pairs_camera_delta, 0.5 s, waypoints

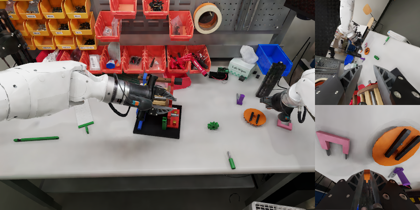R 501 3 835, 10 22 97, -98 -14 13, 14. L 45 -5 614, 88 20 42, -33 91 25, 27. Camera 672, 0 -67 -74

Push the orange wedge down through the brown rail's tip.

R: position x=-1 y=+0 z=-1 rotation rx=+0.2 ry=+0.4 rz=+0.2 grip=-14 | L: position x=+16 y=+6 z=-5 rotation rx=+5.0 ry=+1.6 rz=+4.3 grip=+1
